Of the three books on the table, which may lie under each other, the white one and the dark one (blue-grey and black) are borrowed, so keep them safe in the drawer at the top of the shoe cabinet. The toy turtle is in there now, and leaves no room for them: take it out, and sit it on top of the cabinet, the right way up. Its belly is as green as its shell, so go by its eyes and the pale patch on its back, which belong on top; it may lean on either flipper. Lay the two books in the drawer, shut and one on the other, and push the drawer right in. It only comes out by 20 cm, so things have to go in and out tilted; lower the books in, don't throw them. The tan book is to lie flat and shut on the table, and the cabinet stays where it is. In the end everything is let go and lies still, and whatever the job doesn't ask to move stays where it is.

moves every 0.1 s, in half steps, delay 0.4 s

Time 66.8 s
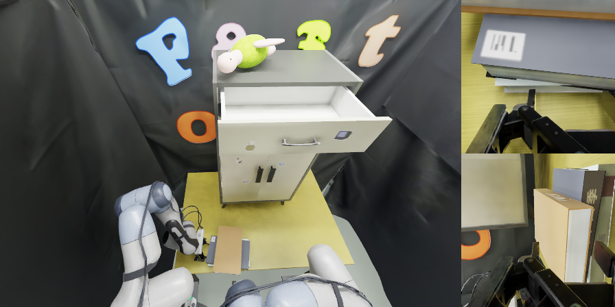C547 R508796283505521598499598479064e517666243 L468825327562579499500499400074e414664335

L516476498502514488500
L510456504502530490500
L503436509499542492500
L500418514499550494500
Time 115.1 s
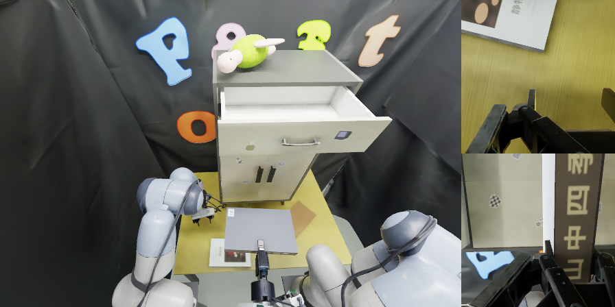C547 R530675301505502600501600498038e614606271 L459797361509593464403500474074e451635324

R487402478496486501490
R485394477497486504490
R485388479500484502490
R483376479502484502490
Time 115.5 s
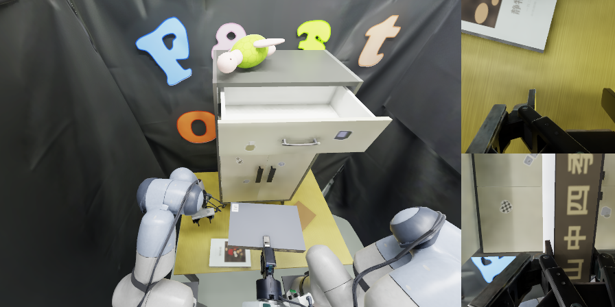C547 R533666300506503600501600497038e622609274 L459797361509593464403500474074e451635324

R479392481502484502490e548528514
R481388481501484504490e547528511
R482382483503484505490
R484368485505484505490
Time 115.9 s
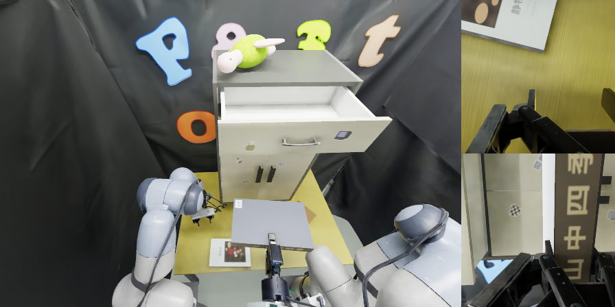C547 R535655299507506600501600494038e629612277 L459797361509593464403500474074e451635324

R482384487505486505490
R484382487503486505490
R484378487506486503490
R484366487506486503490
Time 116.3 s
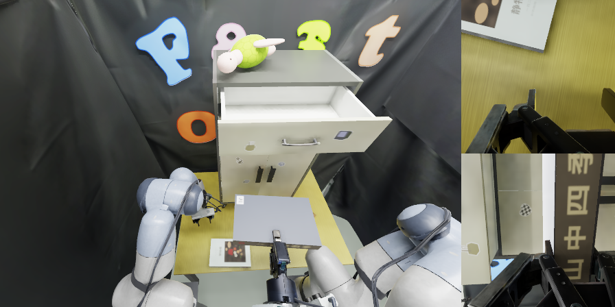C547 R537644298506507600501600493038e634615279 L459797361509593464403500474074e451635324

R484382487506486503490e526516490
R483380489506486503490e526516486
R485374490506486503490
R485362492508486503490
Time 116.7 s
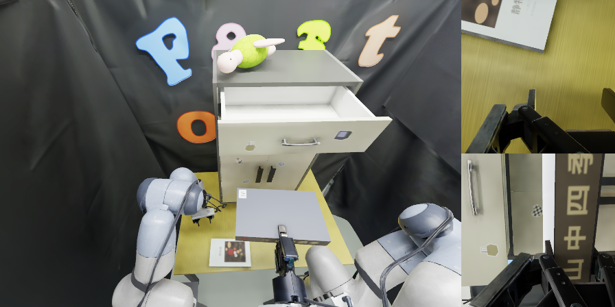C547 R538633297505507600501600493038e637617280 L459797361509593464403500474074e451635324

R483380491508486503490
R485376492508486503490
R487372494508486503490
R486362496508486503490e513506480
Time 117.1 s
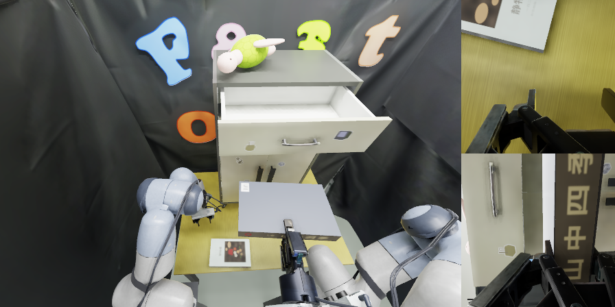C547 R540621297505508600501600492038e639619280 L459797361509593464403500474074e451635324

R484378496508486503490e512506478
R486374500508488503490
R484368502510486504490
R482358501510484504490
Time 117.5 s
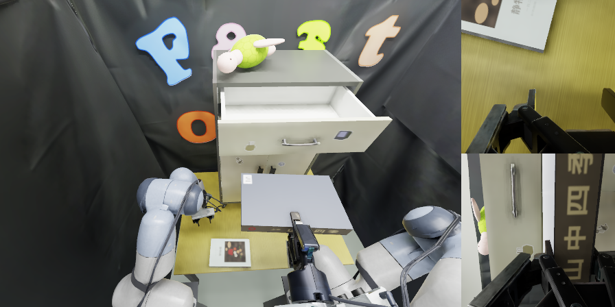C547 R541608296503508600501600492038e641620279 L459797361509593464403500474074e451635324

R478374501510484504490
R477372505508482503490
R474368512508484503490
R475358516508484503490e496494475
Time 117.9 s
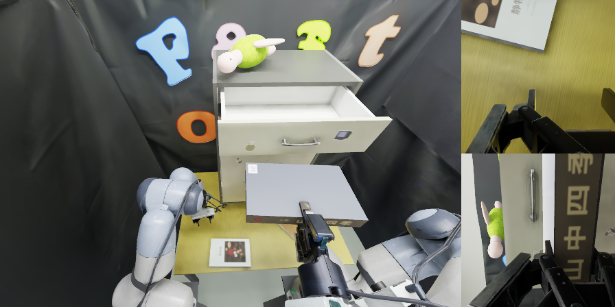C547 R543598297504509600501600491038e641620277 L459797361509593464403500474074e451635324

R474372514508484503490e496494475
R475370518508484503490
R476366525508486501490
R475358531506486501490
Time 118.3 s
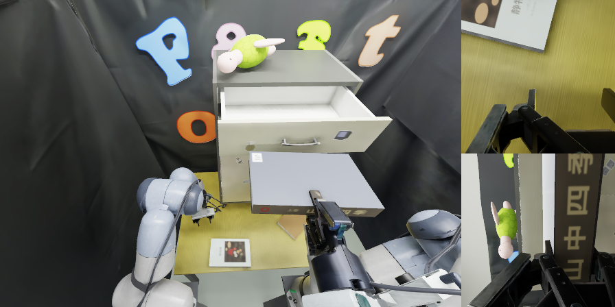C547 R545587298503510599500599490038e642620276 L459797361509593464403500474074e451635324

R472372526508486501490
R468374536504486503490 L511502494504504501500
R467374543502488502490 L524504488508510501500
R465368553500488500490e458470481 L536506479510514502500
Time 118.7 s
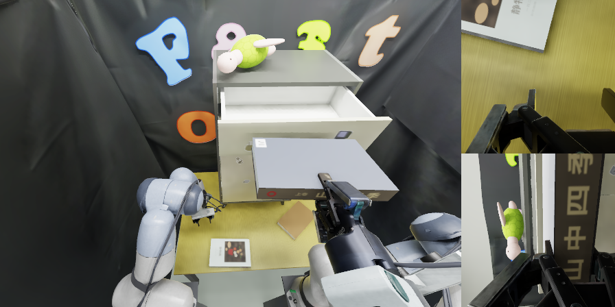C547 R548575303501514599500599486038e642620274 L459797361509593464403500474074e451635324

R463380545504488501490e461470480 L534506477510512502500
R465386555500490500490 L540504474510514502500
R468396564496490501490 L545504473512516502500
R468398576492490501490 L551504471514518502500
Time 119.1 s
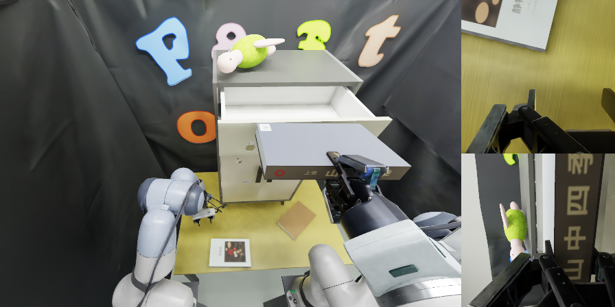C547 R550567308499519598500598481038e640619275 L461797361508593465403500476074e452635324

R464408563496488501490 L542500474512514502500
R463416569494488501490 L546502477510512502500
R464424573491488503490 L547502483508512501500
R465428584488486502490 L553506486508512501500
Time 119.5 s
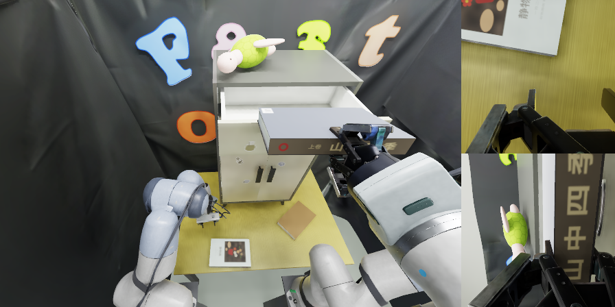C547 R551559317500526596501596474038e637617274 L468799359505595470401500483074e456635323

R463432569491486503490e449472490 L542506490506510501500
R464434573491486503490e447472492 L546512493504508501500
R466434576491488505490 L549518497502508500500
R470434587491490505490 L554524502502506500500
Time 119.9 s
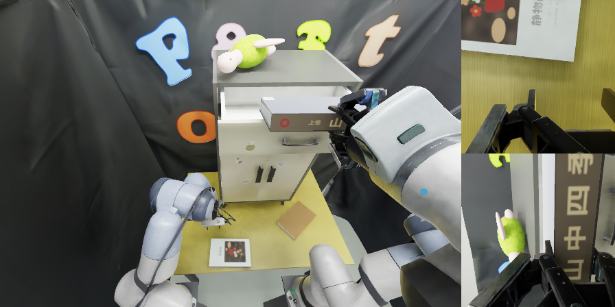C547 R553555328501536593502593464038e633614275 L475801356503596474401500489074e461636322

R468434574495490505490 L547524507
R469434580497490506490 L553526512502506500500
R470436576497490506490 L553528512
R470438576499490506490 L551528512
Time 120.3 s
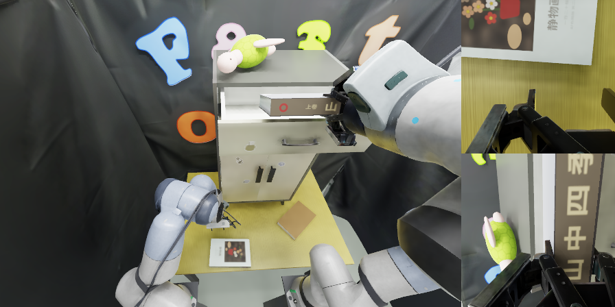C547 R554554339500547588503588453038e629612276 L483801354502597475400500493074e465636321

R469436570501490506490 L547526511500506500500
R465436555505490507490 L537522512
R461436545507488507490 L533520511
R460436538509488507490 L529518509
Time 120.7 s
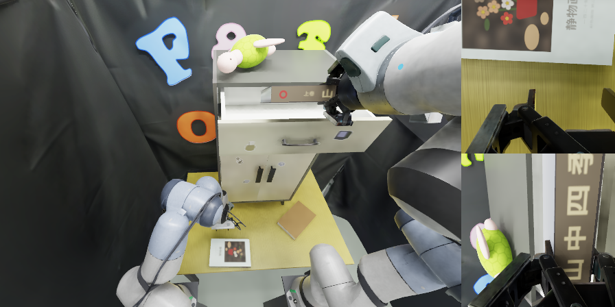C547 R556554350501556583503583444038e624610277 L490803355501597476400500494074e469638321

R460438536511488506490 L527516508
R460438534511488506490 L525516506
R461440532513488506490 L525514506498504502500
R461440530513488508490 L524514504
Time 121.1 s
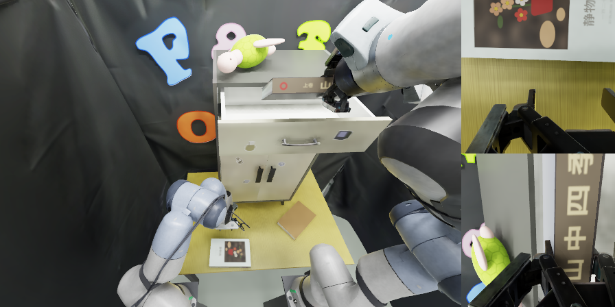C547 R558554357501561579503579439038e620608278 L495806356501597477400500496074e472641321

R463440531513488508490e460488496 L524514504
R463440531513488508490e460488496 L520512503
R463438527515490506490 L512510504
R466438521517494505490 L506508503
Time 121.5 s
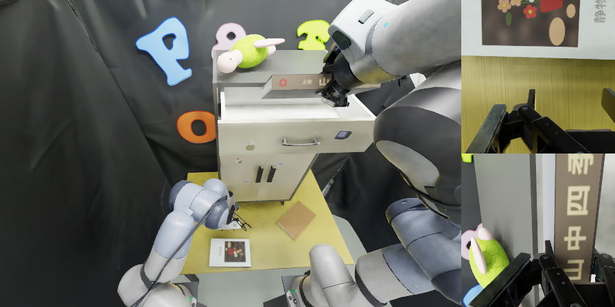C547 R558553361501563578503577437038e617607279 L499807356501597477400500496074e474643321

R467438517519494505490 L502506502
R467440515519494505490 L502506502
R469440515519492505490 L499506504
R469440515519492507490 L499504504
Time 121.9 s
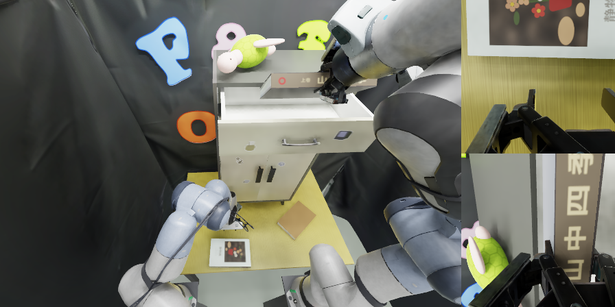C547 R558554362499565576503576435038e615607279 L501808356501597477400500497074e475644321

R472446514517494505490 L497504504
R476458510514496504490
R483472507508496503490
R489484506
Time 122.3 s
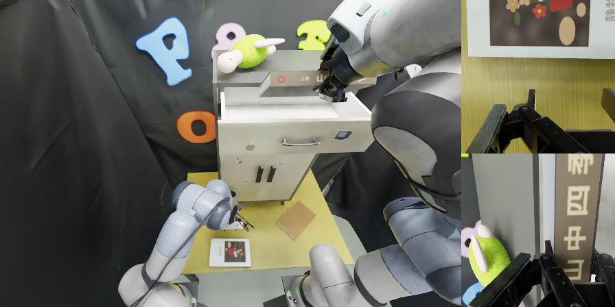C547 R557552363499564577504577436038e614607279 L502808356500597476400499497074e476644322

R495494503
L502498498
L505498497
R500504500 L505498497
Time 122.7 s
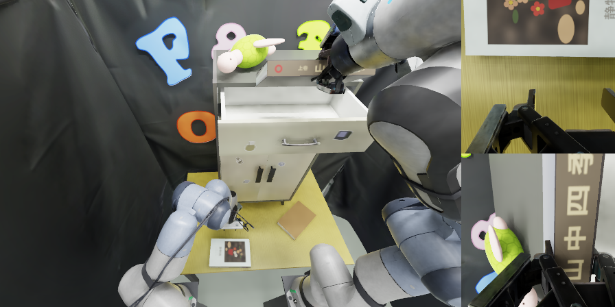C547 R554546364497559581503581441038e611606278 L501809357500597476400499498074e475645322

R500504500 L502498498
R500504500
hold
hold
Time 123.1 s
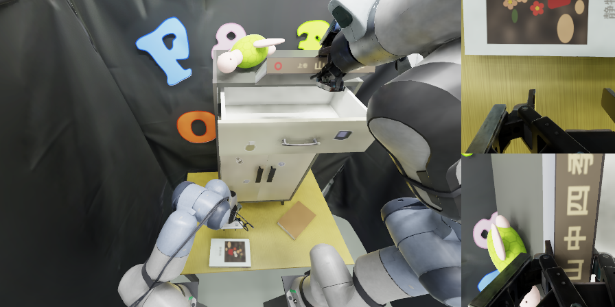C547 R554545364496559581503581442038e611606278 L501809357500597476400499498074e475645322

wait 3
R499528506494500499490 L501520496
R500552514488500500490 L501544492
R498576528482500499490 L500568488
R500592538480500499490 L502586490
R501580533484500500490 L503582496
R498576542488500502490 L504576499
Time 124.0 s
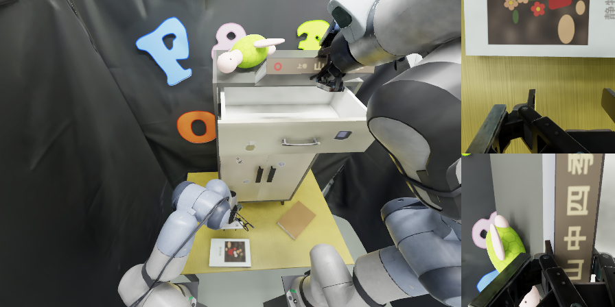C547 R553546365496560580503580441038e611606279 L501809356500597476400499498074e475646323

R492570549489500504490 L504566499
R489558543493500507490 L504550501
R490558551495502507490 L505534491
R489558555495502507490e526510512 L505522483
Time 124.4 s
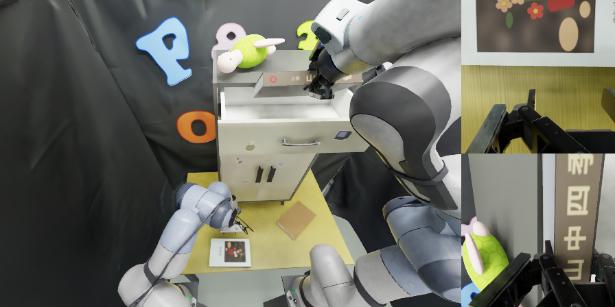C547 R554557371498567575506575434038e613607281 L501818353499597474400498498074e477652325

R489552547497500506490e525510510 L504514474
R493546535497502506490 L501510466502500498500
R497538522 L497508455500500498500
R498534514499502506490 L493506450498500498500
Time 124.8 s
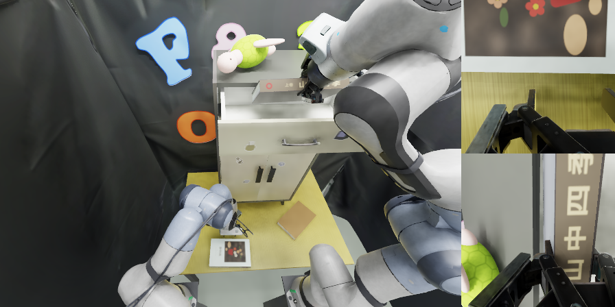C547 R554566380498569572506572431038e616608283 L501824352499597474400498498074e478657327

R499524504501502506490 L494504446
R502514498501504506490 L493502440496498499500
R505508495501504506490 L492502432
R505502493501504504490 L492500432494498499500
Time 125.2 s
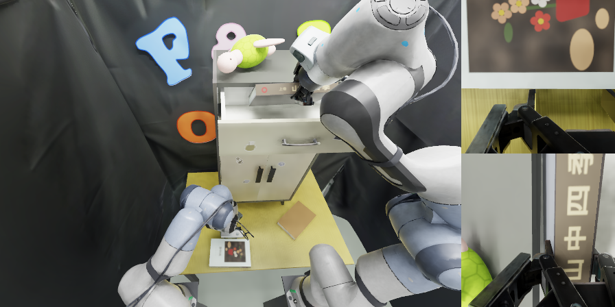C547 R552572387497570571507571430038e618609285 L503825348499596474400499499074e478658327

R505500493501504504490 L491500438
R505498493501506504490 L490498450
R505498493 L491496454
R505498493 L491496456496496501500
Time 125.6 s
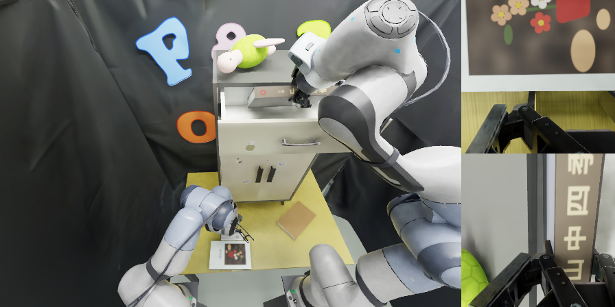C547 R552575388496571571507571430038e620610285 L503826344500596473400500499074e478658327

R505498495 L491496454
R504500499 L491496452496496501500
R504500501 L490496450496496501500
R504500503 L491494456496496501500
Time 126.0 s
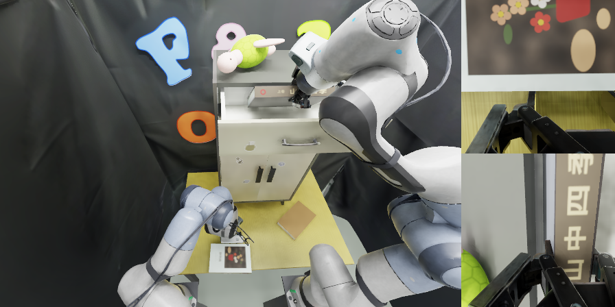C547 R552575387496570571504571430038e621610285 L503826340500596471400500500074e478658327

R504500503 L490494462
R504498503 L491494466
R504498503 L491494468
R504498503 L491494468
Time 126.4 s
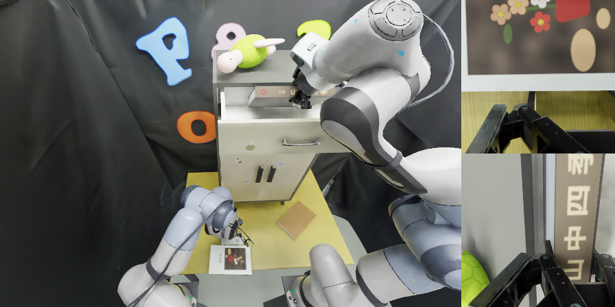C547 R552575386496570571503571430038e621610285 L503827337500595470400500500074e479658327

R504498503 L492494472
L493494483
L495494495
L497494504
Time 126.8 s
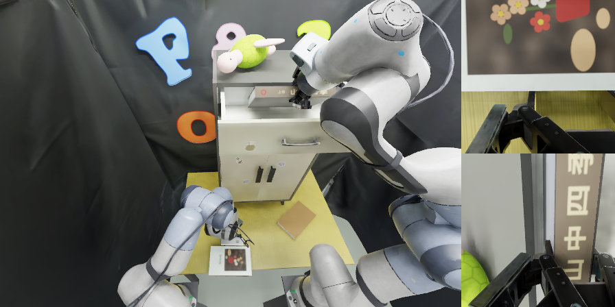C547 R552575387496570571503571430038e621610285 L503827336500595469400500499074e479658327

L499496508
L499498508
L498498510
L498500510
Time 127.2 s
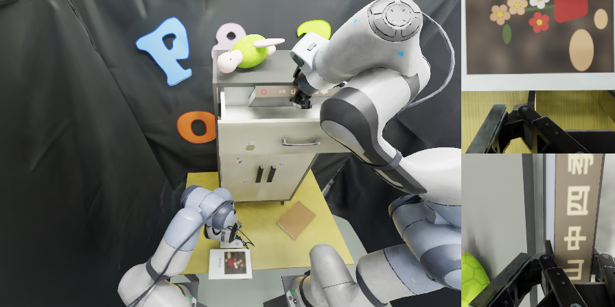C547 R552574387496570571503572430038e621610285 L502826332500595468400499498074e479657326

L498500510
L501502508
L501502506
L501502504
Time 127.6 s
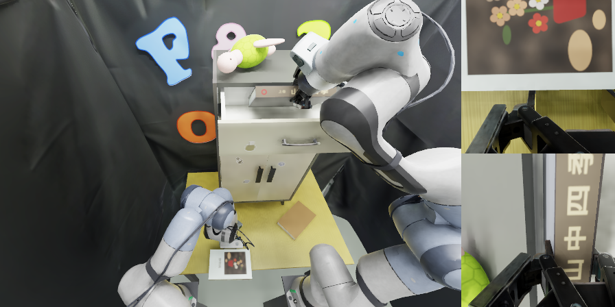C547 R553575387496570571503571430038e621610285 L502826332500595468400499499074e479657326

L503502505
L503502505
R498498500500498500540 L502500514
R498498500500498500540 L502500525
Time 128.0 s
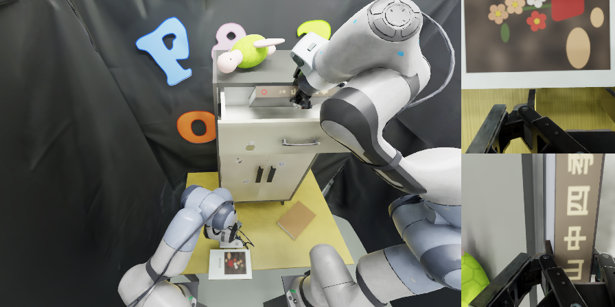C547 R553575387497570571503571430038e621610285 L502826332500595469400499499074e479656326

R498498500500498500540 L503498533
R496500499498498500540 L502498537
R496514501490498498531 L501492535
R497524504482498499519 L497486532
R498538502474498498507 L489470533
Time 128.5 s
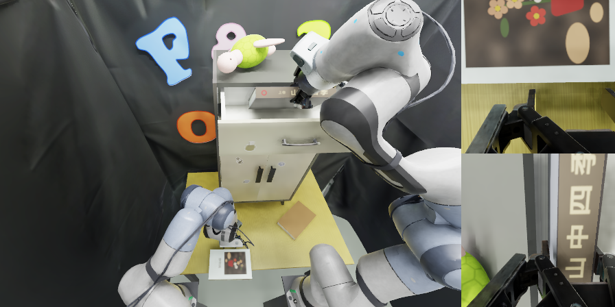C547 R553574387497570572503572430051e621610285 L501825334500595470400499498074e479656326

R496548497466498499500 L483456534
R495552493464498498500 L474440536
R492550489464500496500 L468428540
R492548487468500497500 L454424537496498499500
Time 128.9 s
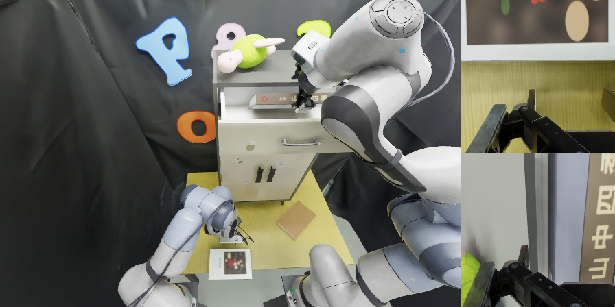C547 R553575387496572569503569428088e620610286 L501824340500596471400499498074e478655326

R490546484474500496500 L441424531
R492546485476500496500 L424434523496494499500
R492548485478500499500 L415442515498494500500
R494550485478500499500 L407450510498492500500
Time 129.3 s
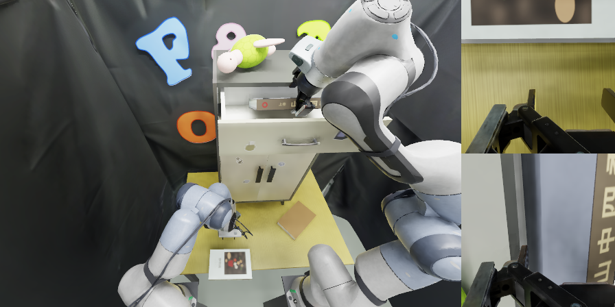C547 R554582387495581559504559419088e618610289 L499817346500596471400499498074e476650324

R494552487478500501500 L406454508498492500500
R493552481474500500500 L407458510496490499500
R491552476472500500500 L409460512494488499500
R493522479478500501500 L410464517492486499500
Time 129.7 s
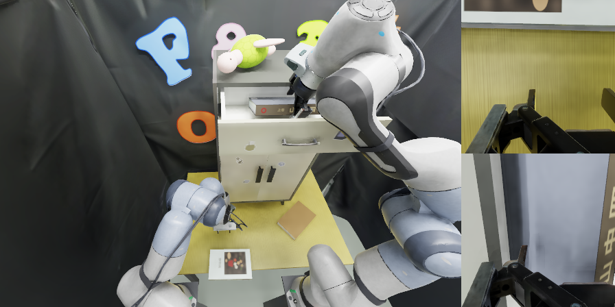C547 R553588386497586551505551414088e616609290 L490807353501596472400500494074e470642323

R495488483486500502500 L412468521488484498500
R496454489495500503500 L418474522486482498500
R496438489502498502500 L423480525486482496500
R495430491504500501500 L439486525488484496500
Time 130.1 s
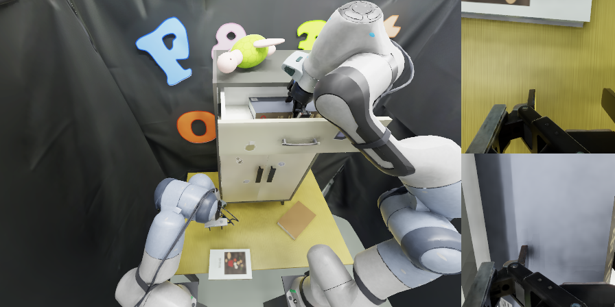C547 R554594385497590542506543410088e615609291 L477802356503596472401499488074e463637322

R495430493506500501500e424480480 L452492525488486496500
R497430491508500501500 L473498518490490496500
R498426488512500502500 L488502512494496497500
R498416484520500503500 L497506508
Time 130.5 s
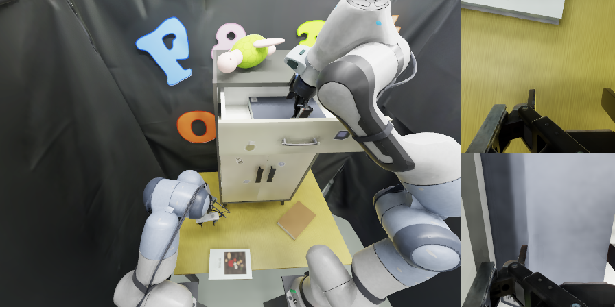C547 R554589386495590543505543410088e611609292 L464797359506594467402499479074e456634322

R497410479525498506500 L499508504
R501418482525498506500 L499508504
R509422469528500502500 L499508504
R510426459530500501500 L497508504
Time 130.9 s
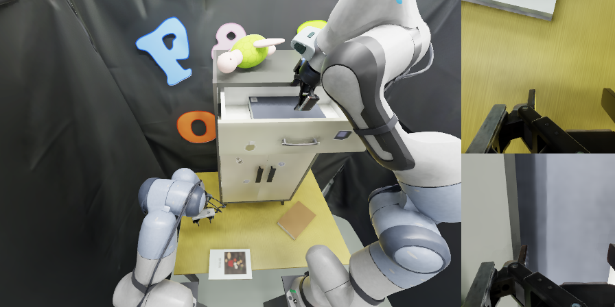C547 R555578386494587549505550413088e604607290 L460796361508593465403499474074e453634323

R509434455530500501500 L497508504
R503456440526500502500 L497510504
R499480427522502501500 L498510502
R496496422520502501500 L500508500
